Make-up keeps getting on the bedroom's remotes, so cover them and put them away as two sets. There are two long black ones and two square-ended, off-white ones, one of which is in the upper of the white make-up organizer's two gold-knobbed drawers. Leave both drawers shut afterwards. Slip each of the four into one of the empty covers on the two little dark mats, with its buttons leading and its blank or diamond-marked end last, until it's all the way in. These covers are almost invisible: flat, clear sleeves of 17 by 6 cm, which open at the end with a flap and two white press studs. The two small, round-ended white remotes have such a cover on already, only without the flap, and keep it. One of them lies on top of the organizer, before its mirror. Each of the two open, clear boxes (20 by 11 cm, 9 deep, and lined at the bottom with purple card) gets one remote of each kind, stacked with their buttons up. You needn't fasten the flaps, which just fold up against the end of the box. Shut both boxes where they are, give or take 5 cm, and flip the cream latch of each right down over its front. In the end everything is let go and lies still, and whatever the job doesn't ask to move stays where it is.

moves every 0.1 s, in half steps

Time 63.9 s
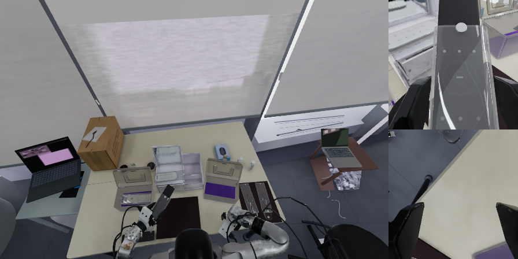C550 R545757304494600498422497562068e578693277 L456725319550530581585502447055e426715238

R570506515514474488500 L475488510507470496490
R571506516512478490500 L475492510506472498490
R578506521514478491500 L473494512506470498490
R584506523515480490500 L475492513506470498490
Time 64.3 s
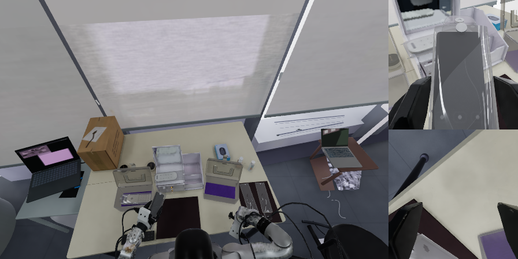C550 R556758308499600507413495549069e578688273 L452722321536524590593502463055e427717237

R584502526514476491500 L475494513505470496490e500498500
R587498529514474491500 L473496515503468497490e495496504
R581496526511476491500 L475496513504470499490
R581490532508472491500 L473496517506468498490
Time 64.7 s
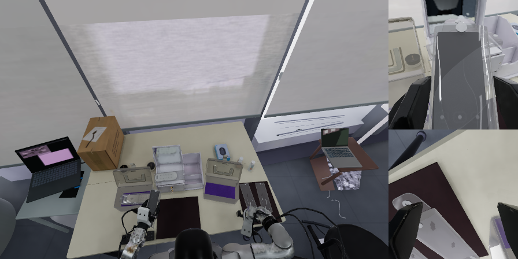C550 R567758313499599516405494532069e578687272 L448720324519520596598502480055e427718238

R580484537506468492500 L470498520506462498490
R564486530505476493500 L476502515503470497490
R557478531498474491500 L474506516502468499490
R547468541495468491500 L468506521502464499490e490504535
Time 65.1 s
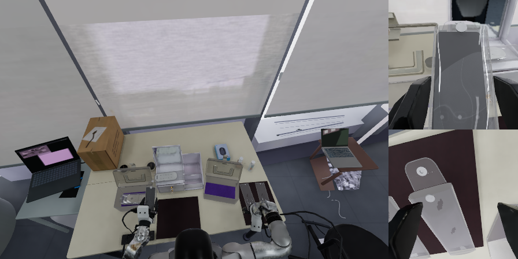C550 R574755320496598518401494511069e578690276 L444719328500515599600501500055e426721243

R550468539491464489500 L465508527503456500490e488508551
R562474518487468485500 L462514526500454500490
R550488500490482488500 L458518527499452498490
R538496492494496489500 L456520526497452500490
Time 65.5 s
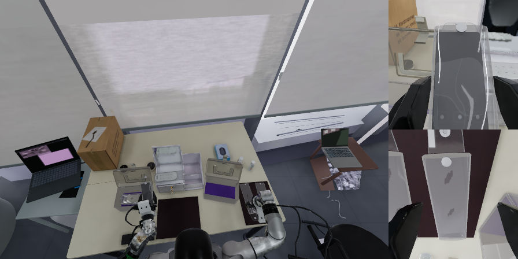C550 R579752325497599514401499490069e576693283 L439718333475512596597498525055e426724254

R522498489496504495500 L457524523494452499490
R516498494497506497500 L457524520491452502490
R515496496499506498500 L457522517491452502490
R513496497e499484498 L456520513491452502490
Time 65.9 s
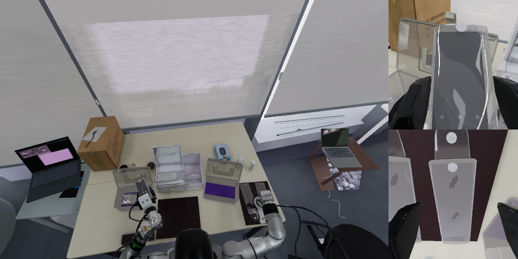C550 R581752324499599512400500491069e576692283 L433720338451515586586496550055e429729266

R509496498e499482498 L456520510490452501490
R505502496 L457516507490452501490
R502508493 L457516505489452499490
L457514502487452497490e573538554
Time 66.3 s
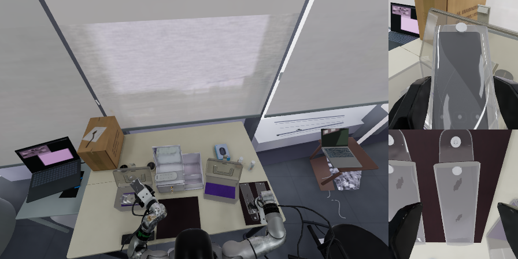C550 R582752324499599511400500492069e576691283 L427723340431522569570496572055e436732276

R500498503 L457514499488454495490
R500496503 L451508494486452496490
R500498503 L447504489487452497490
L457508489486456493490
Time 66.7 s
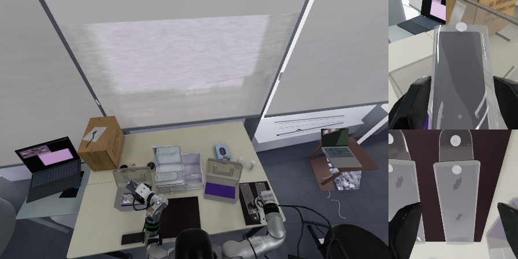C550 R582752324499599512400500492069e576691283 L420726340418531547549496587055e450736285

L457508486487456490490
L460508486487458487490
L463508487488458486490
Re498488501 L464510488488458486490
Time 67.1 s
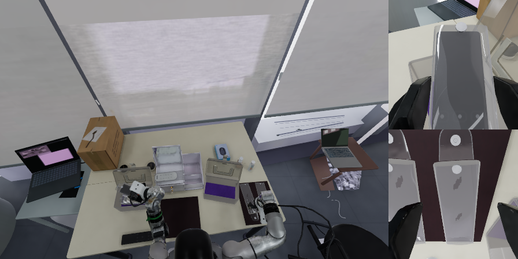C550 R582751324499599512400500492069e576690283 L414728338413543523525498597055e457732293

Re498488501 L467510491491460486490
R502502496 L468510493494462487490
R502508493 L479504497496474493490
L484500503497482497490
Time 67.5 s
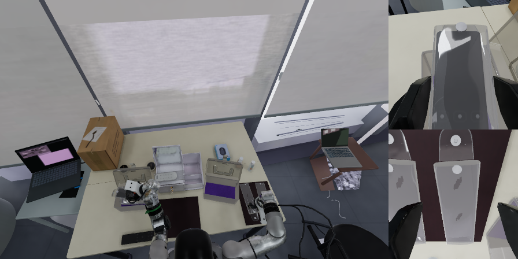C550 R582752324499599512400500492069e576689283 L408732337415553504504500600055e458727298

L485496507498488501490e513476518
L488492510500490503490e515474521
L489492509500490503490
L485490507498490504490
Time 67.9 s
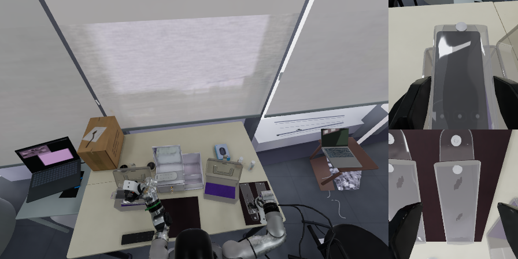C550 R582752324499599512400500492069e576689283 L406735336418556495495501600055e460723301

L486490512500492503490
L489486512501494504490
L495482512501498507490e510480512
L498478510502500509490e513484510
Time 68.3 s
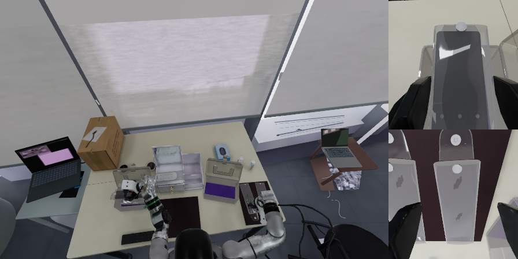C550 R582751324499599512400500492069e576689283 L405736337420559492491501600055e459721302

L499476506501500510490
L497474505501502510490
L501472510501504510490
L501472510501504510490
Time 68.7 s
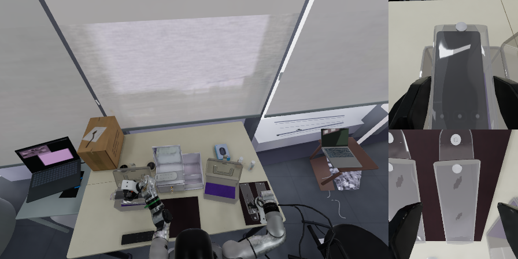C550 R582751324499599512400500492069e576689283 L404736337419558491490501600055e460720302

L501476507501504510490
L499484506
L500492503
hold
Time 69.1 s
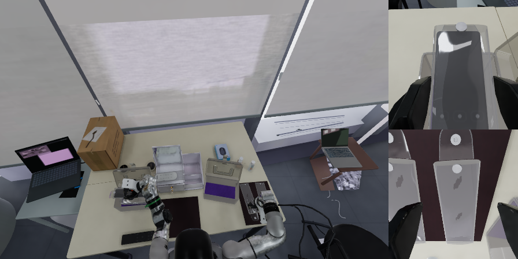C550 R582751324499599512400500492069e575689283 L404733338417555493492500600055e460720303

hold
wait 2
R499520511502500499508 L498510501
R499540524502502499508 L498518501
R499560524500502500505 L497534500500498503490
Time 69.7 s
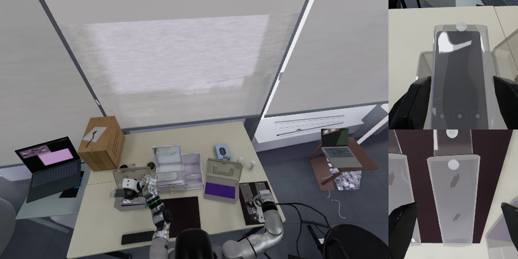C550 R580756327498599513400499492077e575692286 L404735338417555493492500600055e460721302

R507564518 L497546497
R512552508 L504554499
R510540502 L508556501500500497490e516512494
R510522497500502497489 L506558501501500494490e513508497
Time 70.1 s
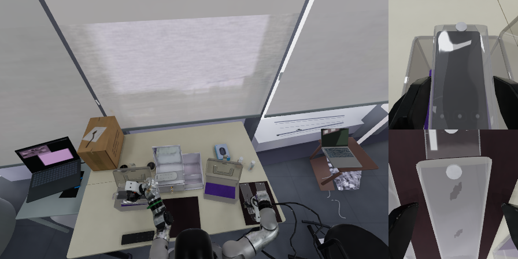C550 R580764329498599513400499493075e573697289 L405744339417555493492501600055e461723301

R507512496499500498489 L502562496501498489490
R506504498499500498466 L493552495502496477490
R505502496497500497472 L493552495502498467490
R505500496499500498484 L496546495501498473490
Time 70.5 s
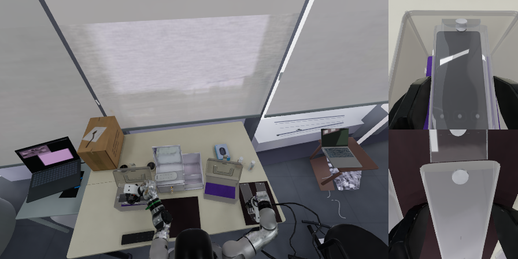C550 R581765329499599513400500493056e573698289 L404752338424564492491501600055e460723301

R503500497499500498484 L503540500503500485490
R502500499500500500484 L504526502502500493490
R503500497 L499512498
L499508496499498498514
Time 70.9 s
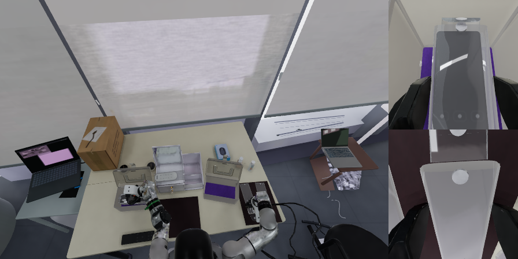C550 R581765329499599513400500493056e573698289 L405755339426567494492501600056e459722301

L499506496499498498507
L499506496
L500506497
L500506497
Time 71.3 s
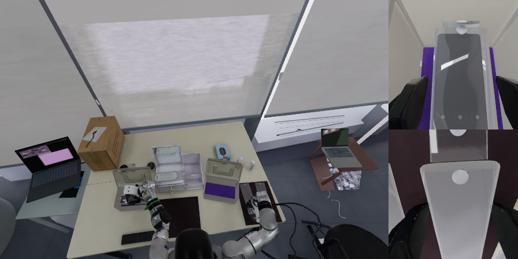C550 R581765329499599513400500493056e573698289 L405755338426567493491501600062e459722301

L500504497
hold
L499480498
L497458497
L497434497
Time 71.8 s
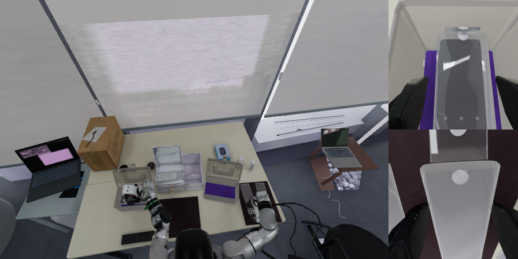C550 R581765329499599513400500493056e573698289 L404752338427568493491501600062e459721302

Re498490504 L497418497
Re498490504 L499432498
L499444493501518504493
L498452486499534508493e525514495
